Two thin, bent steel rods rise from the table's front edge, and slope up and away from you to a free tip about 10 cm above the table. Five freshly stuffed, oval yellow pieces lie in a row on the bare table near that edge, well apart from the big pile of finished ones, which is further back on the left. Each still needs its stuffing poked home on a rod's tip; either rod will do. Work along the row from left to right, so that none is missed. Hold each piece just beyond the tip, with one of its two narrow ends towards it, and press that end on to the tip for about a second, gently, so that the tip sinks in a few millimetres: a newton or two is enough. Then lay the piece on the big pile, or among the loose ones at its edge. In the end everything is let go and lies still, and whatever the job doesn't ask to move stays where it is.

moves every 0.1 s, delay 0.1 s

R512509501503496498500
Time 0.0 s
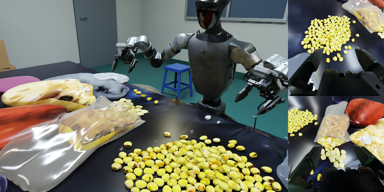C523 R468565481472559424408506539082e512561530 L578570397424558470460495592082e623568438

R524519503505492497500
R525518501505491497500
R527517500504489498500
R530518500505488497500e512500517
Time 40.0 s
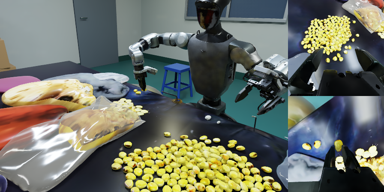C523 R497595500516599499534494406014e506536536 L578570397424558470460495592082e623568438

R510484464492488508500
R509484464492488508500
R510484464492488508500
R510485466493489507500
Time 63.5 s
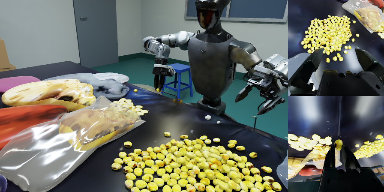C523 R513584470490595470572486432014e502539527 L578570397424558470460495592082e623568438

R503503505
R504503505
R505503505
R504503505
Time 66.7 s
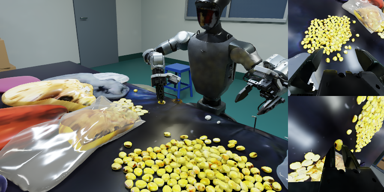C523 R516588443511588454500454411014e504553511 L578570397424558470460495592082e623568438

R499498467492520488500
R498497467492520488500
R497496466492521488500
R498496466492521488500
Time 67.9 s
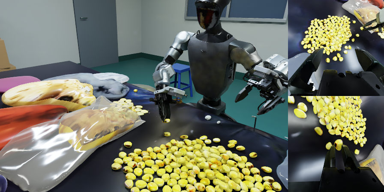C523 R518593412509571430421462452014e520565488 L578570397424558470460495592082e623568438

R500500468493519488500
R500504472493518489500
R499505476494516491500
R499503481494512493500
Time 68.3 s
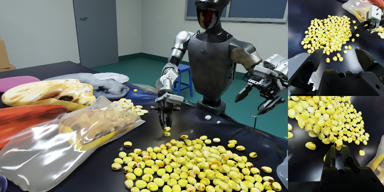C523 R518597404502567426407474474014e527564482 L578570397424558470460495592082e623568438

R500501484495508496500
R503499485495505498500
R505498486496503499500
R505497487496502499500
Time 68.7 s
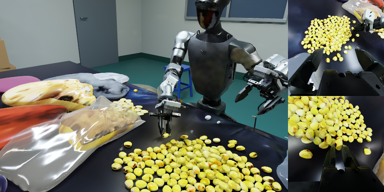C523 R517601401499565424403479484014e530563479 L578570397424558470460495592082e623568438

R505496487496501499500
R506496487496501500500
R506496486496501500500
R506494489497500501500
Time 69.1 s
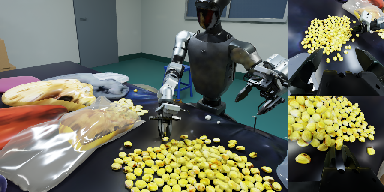C523 R517603400497564423402482488014e531561478 L578570397424558470460495592082e623568438

R505492491497498501500
R506489491497498502500
R506489492498498502500
R505489492498498502500
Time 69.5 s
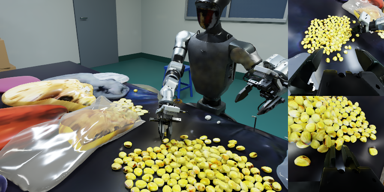C523 R517604399497564423402483489014e531560476 L578570397424558470460495592082e623568438

R506489492498497502500
R505491493498498502500
R504495496
R501497497
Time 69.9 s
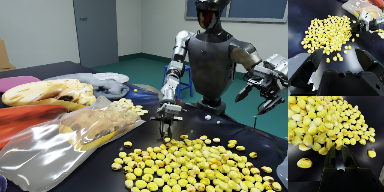C523 R518602398498563422402481488014e531559476 L578570397424558470460495592082e623568438

R501498499
hold
hold
hold
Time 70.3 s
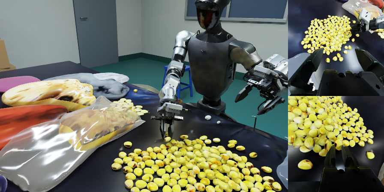C523 R518601397497562422403481488014e532559476 L578570397424558470460495592082e623568438

hold
R500501501500500500520
R500501500500500500520
R500499500500500500514
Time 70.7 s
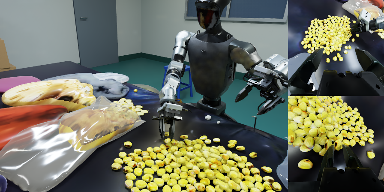C523 R518601397498562422403481488026e532560476 L578570397424558470460495592082e623568438

R499498500
R497485514500499499500
R495473528501499498500
R492470536501499498500
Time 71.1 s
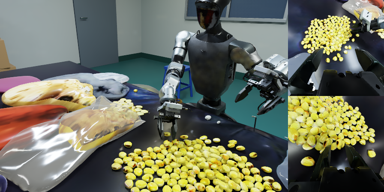C523 R517599402499563423402484487035e530563480 L578570397424558470460495592082e623568438

R490475536501499498500
R490485538502499497500
R492490527
R491492526501500498500
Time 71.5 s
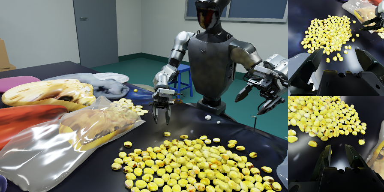C523 R513592414502565424402486486035e525569490 L578570397424558470460495592082e623568438

R488495531501500497500
R483496539502500497500
R490494526
R489494527500500497500
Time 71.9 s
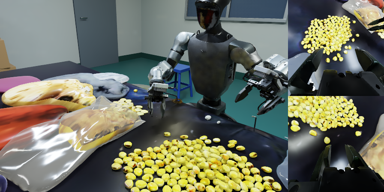C523 R509591425504567426402489484035e521570498 L578570397424558470460495592082e623568438

R487495532501501496500
R481495540502502496500
R488494527500501497500
R486495528500501497500
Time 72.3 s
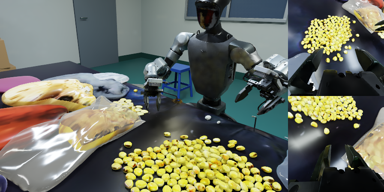C523 R506590436508568427402493483035e518570506 L578570397424558470460495592082e623568438

R485495532501501496500
R481495539501501497500
R486494527
R485493528500501498505
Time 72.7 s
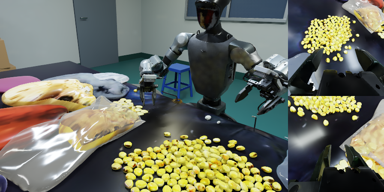C523 R502590446511570429402497483035e516569514 L578570397425558470460495592082e623568438

R484493532501501497505
R480495540501501497500
R485494528
R483494529501505499500
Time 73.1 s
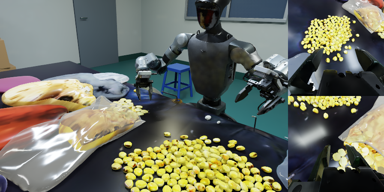C523 R498589457514571431402501481039e515568522 L578570397425558470460495592082e623568438

R483496534505510499500
R480497543507513499500
R485496531504510499500
R485496532504511500505
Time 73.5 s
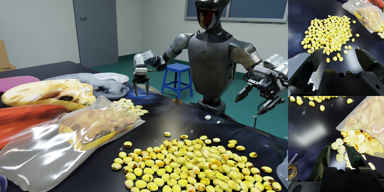C523 R494589469510575434401505491039e516565530 L578570397425558470460495592082e623568438

R485498537505512500505
R484499545507514500500
R486497533505511500500e503487520
R487498533505511500500e504486520
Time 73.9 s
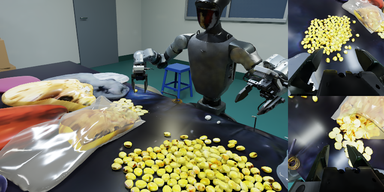C523 R491589480504579439400506502044e518563537 L578570397425558470460495592082e623568438

R488500537506512500500
R487501544507514500500
R488498533505511501500
R489499534505511501500
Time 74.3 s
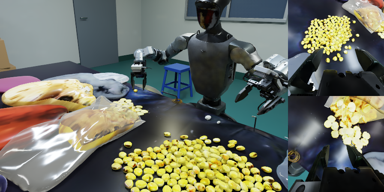C523 R489591490499583444401508513044e521560543 L578570397425558470460495592082e623568438

R490502539506513501500
R489504547508514501500
R488500536506511502500e509488514
R489500536506511502506e509487514
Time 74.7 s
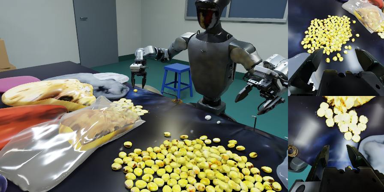C523 R487593503494587451404508526044e525558548 L578570397425558470460495592082e623568438

R491502539507512501506
R491503544508513501500
R490500536506510502500
R490500532506509502500
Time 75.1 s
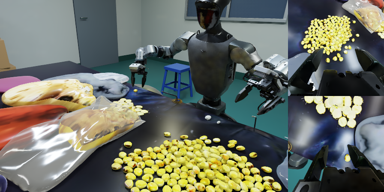C523 R486595513491590457407507536049e528555551 L578570397425558470460495592082e623568438

R491500530506509502500
R492501530506509501500
R493499527505508502500
R493499524504507502500
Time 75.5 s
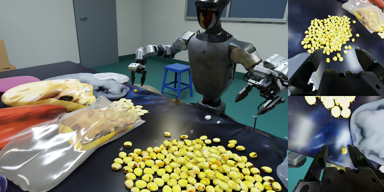C523 R485596520488592462410506543049e530554553 L578570397425558470460495592082e623568438

R494498520504506502500
R494498519504505501500
R495499519504505501500
R494498520504505501500
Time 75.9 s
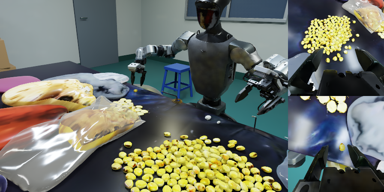C523 R485597524487593465412505547049e531554553 L578570397425558470460495592082e623568438

R494498519504505502500
R495497516503505502500
R495496513503504502500
R495496512502503502500
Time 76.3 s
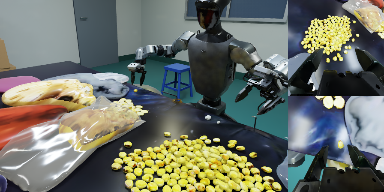C523 R484598526486593466413504548049e532553554 L578570397425558470460495592082e623568438

R496497511502503502500
R495496511503503502500
R496497511503503502500e500493503
R497497509502502501500
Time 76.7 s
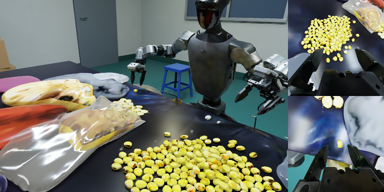C523 R483597528484594469413502550049e532553554 L578570397425558470460495592082e623568438

R499498504
R498498500
hold
hold
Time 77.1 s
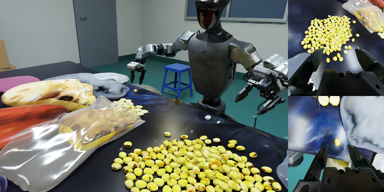C523 R483597529484594469414502551049e532552555 L578570397425558470460495592082e623568438

hold
hold
hold
R500511500498497501500
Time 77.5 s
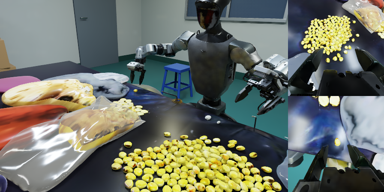C523 R483597529484593468414502551049e532552555 L578570397425558470460495592082e623568438

R500522500496494503500
R500527499495492503493
R500525499496493503493
R500520499498495501491
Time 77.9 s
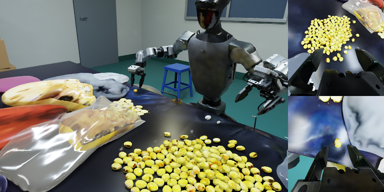C523 R483603529483591463411502546045e534555554 L578570397425558470460495592082e623568438

R501517499499497500494
R501510499500499500471
R502506499500500499473
R502503499500499499485
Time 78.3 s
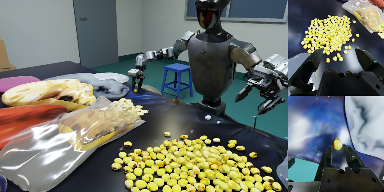C523 R483607529483591462410502543021e535557553 L578570397425558470460495592082e623568438

R502502499
R502502499
R502501498
R501491498501495502500
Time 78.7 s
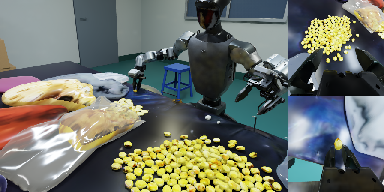C523 R483608529484591462410502543015e535556553 L578570397425558470460495592082e623568438

R502481498501490504500
R501475495501483507500
R500475490500480509500
R501479485500478510500
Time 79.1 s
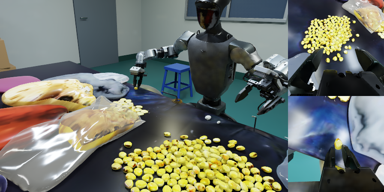C523 R484602528485591460404496528015e536554555 L578570397425558470460495592082e623568438

R503482483500478510500
R504485482501477510500
R505487481501477509500
R505489480501477509500
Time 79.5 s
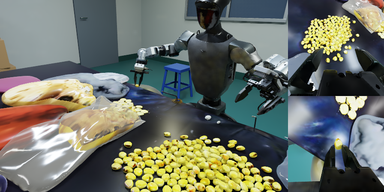C523 R486597522487589457401486502015e537551556 L578570397425558470460495592082e623568438

R506491479501478509500
R507493479502478509500
R508494479502477509500
R508494479501477509500
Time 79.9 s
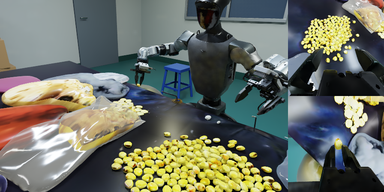C523 R488594515488589455406475475015e536550557 L578570397425558470460495592082e623568438

R508494479501478509500
R509494479501478508500
R509494479501477508500
R508494478501477508500
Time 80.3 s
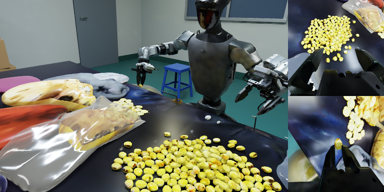C523 R491592509491589455417468454015e534549557 L578570397425558470460495592082e623568438

R508494478501477509500
R509494479501478508500
R509494479500478508500
R508494479500478508500
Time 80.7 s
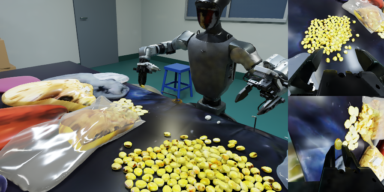C523 R493590501494589454439461431015e530548555 L578570397425558470460495592082e623568438

R509494479501478508500
R509494479501478508500
R509495479501478508500
R509495479501478508500
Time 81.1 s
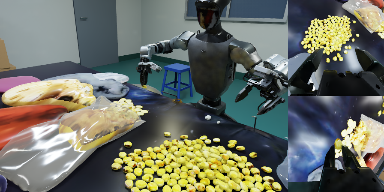C523 R496588494497589454464457418015e525546553 L578570397425558470460495592082e623568438

R510495479501478507500
R510496480501478507500
R510496480501478507500
R510496481501478507500
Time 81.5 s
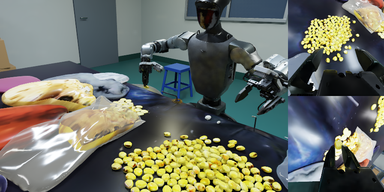C523 R499586487500589455492455411015e519545549 L578570397425558470460495592082e623568438

R510496481501478507500
R510497482502478506500
R509497482502479507500
R509498483502479506500
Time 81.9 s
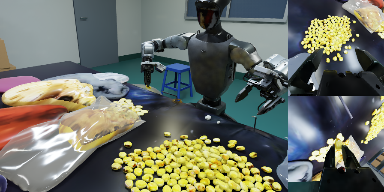C523 R502583479503590456522456413015e513543544 L578570397425558470460495592082e623568438

R509499483503479507500
R509499484503479507500
R510499484503479507500
R512500484503479506500
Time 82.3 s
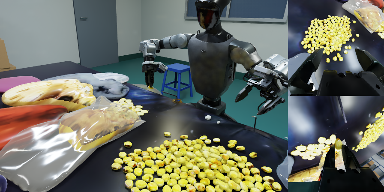C523 R505582473504591459549462421015e508544536 L578570397425558470460495592082e623568438

R512500484503480506500
R509501490502486504500
R509503495502488503500
R510503496501489503500
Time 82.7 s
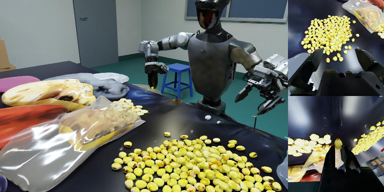C523 R508582469506592462565467431015e505545530 L578570397425558470460495592082e623568438

R511501494500488504500
R509501496500490503500
R508501498500494502500
R507501501500497501500
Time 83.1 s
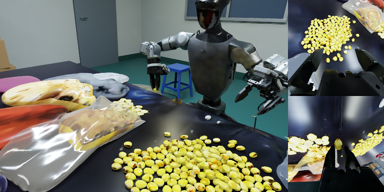C523 R511583469506593464574471439015e504546528 L578570397425558470460495592082e623568438

R508501501
R506501501
R503499499
R501497498
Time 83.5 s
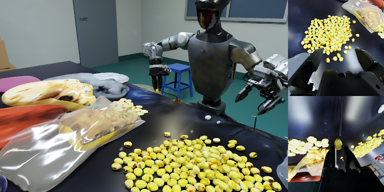C523 R513585470506594465575473440015e505546529 L578570397425558470460495592082e623568438

R500496497e499495501
R500497497
R500498497
R501498497
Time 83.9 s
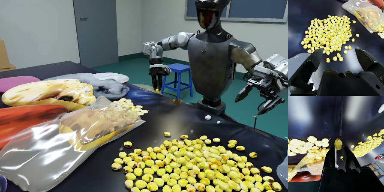C523 R513584470506593465575472440015e505546530 L578570397425558470460495592082e623568438

R500498498
R501499498
R500499499
hold
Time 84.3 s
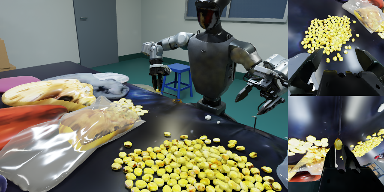C523 R513584469506593464575472440015e504546529 L578570397425558470460495592082e623568438

hold
hold
hold
R501499502
R502499503
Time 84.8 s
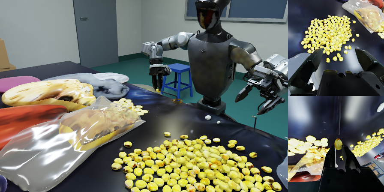C523 R513584469507593464575471440015e504546530 L578570397425558470460495592082e623568438

R504500504
R505501504
R506503505
R505503504
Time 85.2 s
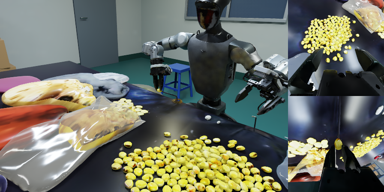C523 R515584471508593464575471440015e505546531 L578570397425558470460495592082e623568438

R503502503
R502501501
R502501501
R501501501
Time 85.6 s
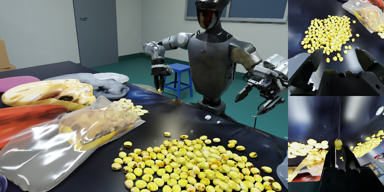C523 R515585472506593464574471440015e506546532 L578570397425558470460495592082e623568438

R501501501
R501501501
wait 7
R494495492500504497500
R487491484500507495500
R488493476502514491500
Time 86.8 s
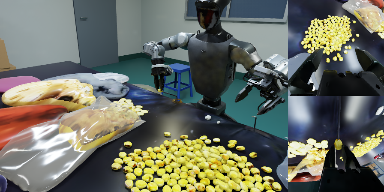C523 R514583469507593463573470439015e505546530 L578570397425558470460495592082e623568438

R493499474503519488500
R499504473504521486500
R501506473503522487500
R502507473503522488500e496503478
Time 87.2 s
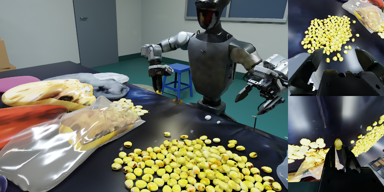C523 R513583461512592464557464426015e503548522 L578570397425558470460495592082e623568438

R502507473503522488500e496501478
R503508472504522488500
R505508472503522487500
R503506472503522488500
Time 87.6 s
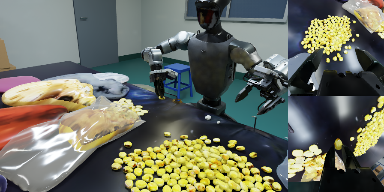C523 R516586451517592464531460414015e503551514 L578570397425558470460495592082e623568438

R501506472503522489500e501502475
R501505470503521490500e501500474
R502507472503522489500
R503507471503522488500
